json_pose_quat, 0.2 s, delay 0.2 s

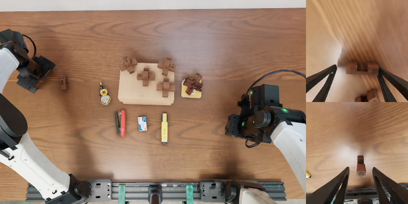R 203 -279 63, 0 0 -100, -25 -97 0, 52. L 423 463 15, 9 21 -97, 87 -50 -3, 90. Camera 145 4 705, 25 1 -97, 0 -100 -1
{"right": {"position": [0.203, -0.279, 0.063], "rotation": [0.002, -0.992, 0.125, -0.001], "gripper": 0.052}, "left": {"position": [0.423, 0.463, 0.015], "rotation": [0.068, -0.860, -0.497, -0.089], "gripper": 0.090}}

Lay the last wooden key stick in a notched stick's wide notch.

{"right": {"position": [0.201, -0.280, 0.057], "rotation": [0.000, -0.992, 0.125, 0.010]}, "left": {"position": [0.435, 0.462, 0.017], "rotation": [0.063, -0.863, -0.490, -0.104]}}
